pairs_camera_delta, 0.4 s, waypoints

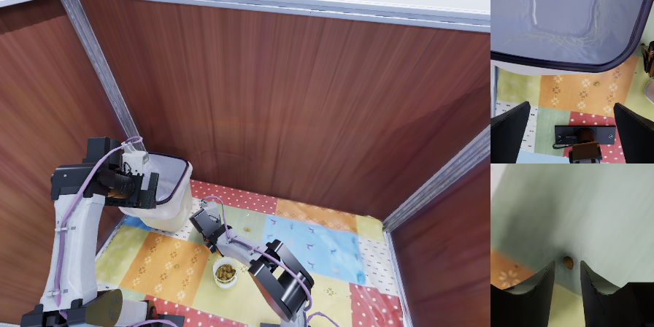R -130 292 854, -19 8 98, 96 -20 21, 26. L -319 119 635, 2 23 97, 100 8 -4, 87. Camera 871, 3 -67 -74

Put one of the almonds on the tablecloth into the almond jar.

R: position x=+1 y=+9 z=+9 rotation rx=+0.1 ry=+0.0 rz=+0.1 grip=+1 | L: position x=+0 y=+0 z=+0 rotation rx=+0.1 ry=+0.0 rz=+0.0 grip=+1
